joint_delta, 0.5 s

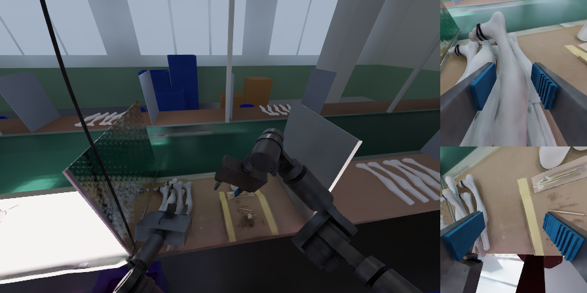R joints 165 -111 48 67 43 -106 -108, 430 -25 128, 25 32 -91, -9 -93 -35, 73. L joints -77 -100 160 -122 65 83 -38, 398 158 57, 87 -6 -50, -9 -99 -4, 44. Torso joints 139. Base. Camera 54 -1 585, 82 1 -57, 1 -100 1

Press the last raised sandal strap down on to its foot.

R500500500500500500500501 L484449521472503558563505 B500500500
